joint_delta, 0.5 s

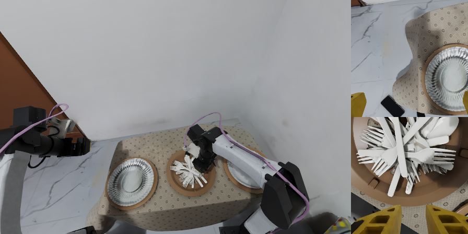R joints 31 94 77 -70 0 -16, 260 -157 122, 4 2 -100, 73 -68 1, 23. L joints 13 78 98 -83 5 10, 279 360 303, 47 2 -88, 2 -100 -1, 94. Camera -47 -26 795, 69 -2 -73, -5 -100 -2

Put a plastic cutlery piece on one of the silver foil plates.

R527537512496497479499
